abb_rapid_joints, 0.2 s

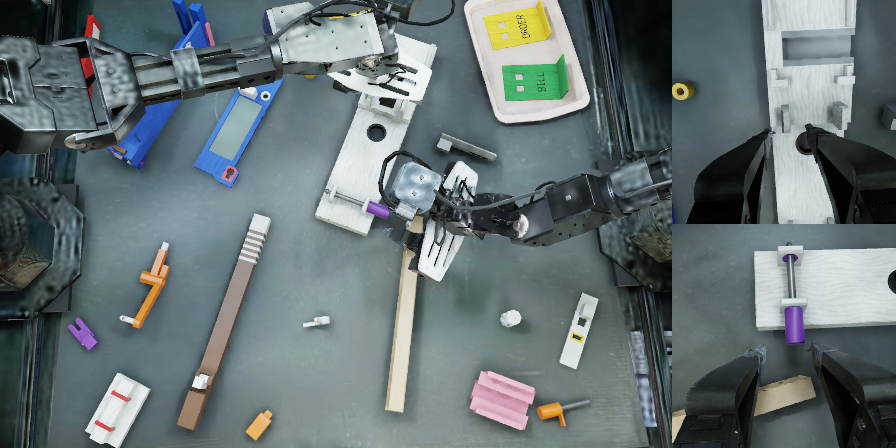R joints 10 2 47 97 -23 -71, 11 -77 50, 28 62 -74, 91 -41 0, 31. L joints 16 37 -26 12 68 -55, 190 -53 78, 24 -11 -96, -39 -92 1, 23. Camera -199 8 874, 24 0 -97, -4 -100 -1
T_ROB_R: MoveAbsJ [10.0,1.8,47.3,97.4,-23.3,-70.9], vmax, fine, tool0;
T_ROB_R: g_MoveTo 31.4;
T_ROB_L: MoveAbsJ [16.1,36.9,-25.6,12.2,68.4,-54.9], vmax, fine, tool0;
T_ROB_L: g_MoveTo 22.7;

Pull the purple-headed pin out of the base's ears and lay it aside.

T_ROB_R: MoveAbsJ [9.4,0.6,47.8,97.7,-23.2,-71.8], vmax, fine, tool0;
T_ROB_R: g_MoveTo 30.3;
T_ROB_L: MoveAbsJ [16.1,36.9,-25.5,12.2,68.3,-54.9], vmax, fine, tool0;
T_ROB_L: g_MoveTo 22.1;
